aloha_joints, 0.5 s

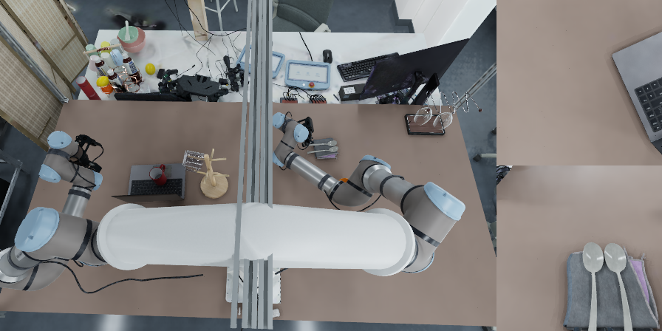R joints 46 -30 49 -104 90 130, 702 -311 70, 7 -65 -76, -99 -10 0, 25. L joints -87 -81 -107 -90 -132 12, 437 788 237, 4 6 -100, -33 -94 -7, 88. Camera -171 -4 1634, 41 2 -91, 2 -100 -1
[-1.513, -1.405, -1.863, -1.567, -2.312, 0.211, 1.00, 0.798, -0.527, 0.861, -1.815, 1.570, 2.275, 0.28]

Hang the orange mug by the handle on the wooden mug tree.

[-1.513, -1.405, -1.863, -1.567, -2.312, 0.211, 1.00, 0.848, -0.931, 1.529, -1.878, 1.823, 2.656, 0.28]
